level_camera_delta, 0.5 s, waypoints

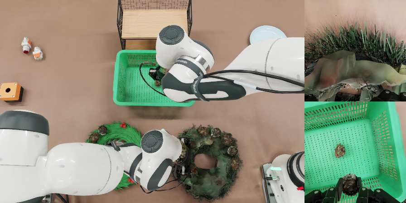R 40 906 428, 1 100 4, 98 0 -21, 31. L 142 1014 133, 44 90 -1, 3 0 100, 89. Camera 1051, -2 93 36, 100 2 0

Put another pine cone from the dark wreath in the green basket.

R480579523498493503469 L496516500500500502499
